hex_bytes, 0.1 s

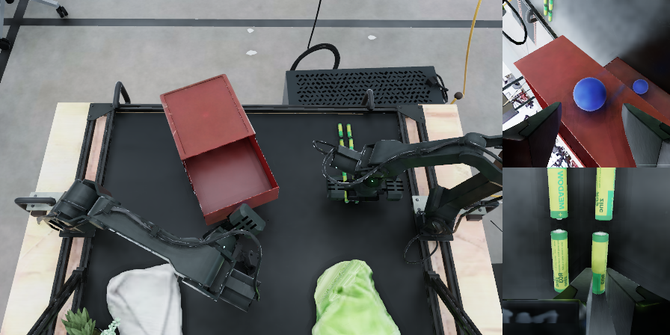R 281 1025 382, -2 100 0, 100 2 -1, 9. L -36 838 268, 32 56 76, -63 73 -26, 45. Camera 1037, -1 91 42, 100 1 0

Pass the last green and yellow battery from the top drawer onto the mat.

8018047F77EC801801B1F7F67FD8568008008006DF
